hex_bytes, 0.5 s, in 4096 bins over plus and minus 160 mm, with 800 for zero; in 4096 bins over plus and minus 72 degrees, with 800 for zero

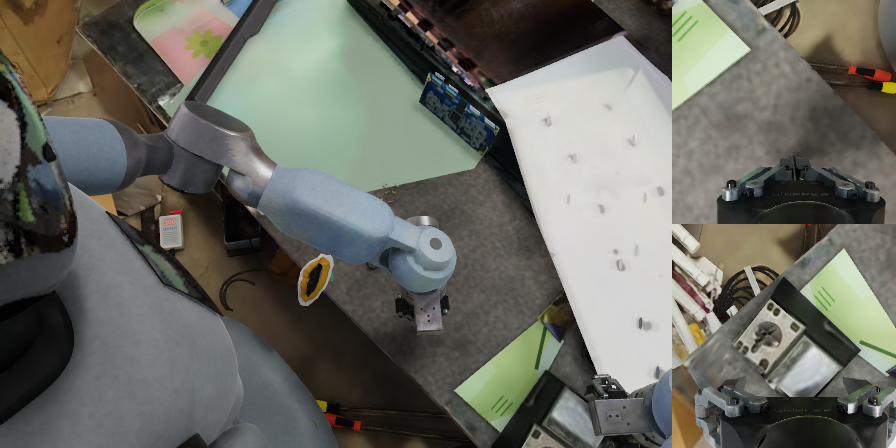R 398 959 82, 0 100 0, -4 0 100, 103. L 163 1089 286, 12 99 -7, -99 12 -2, 3. Camera 1100, 0 91 41, 100 0 0

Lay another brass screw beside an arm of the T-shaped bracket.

80080080080080080000080B806804800800800D29
